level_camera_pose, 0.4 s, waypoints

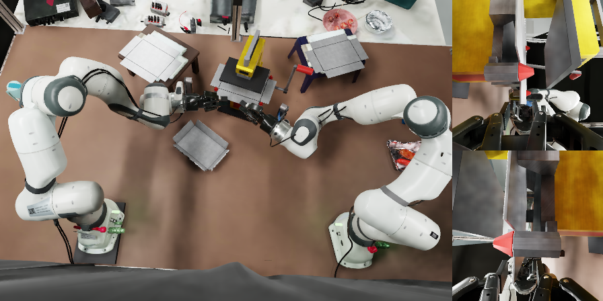R 88 1118 618, -79 -1 61, 1 100 2, 42. L 12 1118 641, 100 2 6, 2 -100 1, 36. Camera 1286, 2 94 35, 100 -2 0
R522780404421499561501600502042 L503780410600502506502400501036

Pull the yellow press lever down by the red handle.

R530771392417498555500600504051 L496775406599510504509402515036
